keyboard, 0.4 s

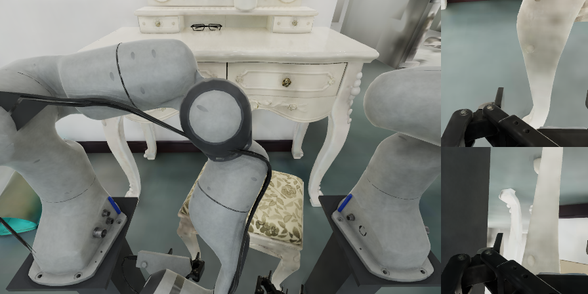R 192 713 287, 39 44 81, -90 0 43, 87. L -117 727 376, 12 48 87, 99 0 -14, 88. Camera 952, 0 61 79, 100 0 0

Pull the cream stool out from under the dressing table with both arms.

R> x1 L> r1
